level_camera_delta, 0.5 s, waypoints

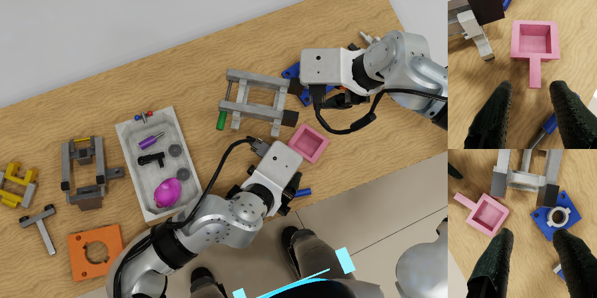R 157 797 308, -36 93 9, 3 -9 100, 36. L 97 877 200, 41 71 57, 81 0 -58, 33. Camera 951, 0 97 26, 100 0 0

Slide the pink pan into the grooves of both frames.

R486499517492517516501 L505500499500502500501
